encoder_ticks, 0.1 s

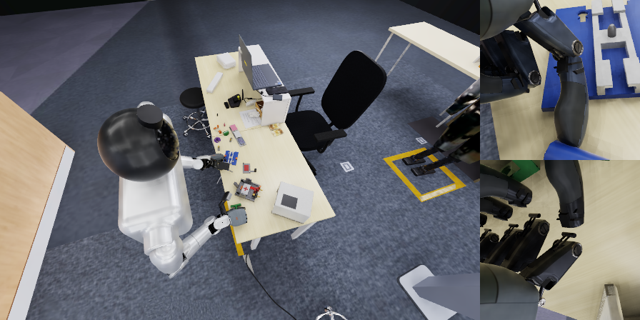R joints 12 0 28 -89 59 -8 15, 288 -107 9, 16 44 -88, 98 -12 12, 12, tips 22 91 50, 6 134 127, -22 87 78, -43 102 82, -63 120 75. L joints 14 -9 -13 -89 -57 9 28, 303 193 8, 27 -33 -90, -78 -62 -1, 11, tips 20 -60 64, 13 -124 131, -18 -101 59, -38 -117 63, -56 -130 67. Camera 177 -462 1081, 19 52 -83, 94 -34 0
2190,2044,2363,1032,2714,1961,2223,12,22,91,50,6,134,127,-22,87,78,-43,102,82,-63,120,75,2202,1941,1901,1040,1397,2152,2364,11,20,-60,64,13,-124,131,-18,-101,59,-38,-117,63,-56,-130,67

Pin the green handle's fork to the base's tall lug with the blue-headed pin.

2190,2044,2363,1033,2716,1959,2223,0,22,90,50,6,134,127,-22,86,78,-43,102,82,-63,120,75,2202,1941,1901,1040,1397,2152,2364,0,20,-60,64,13,-125,131,-18,-101,59,-38,-117,63,-56,-130,67
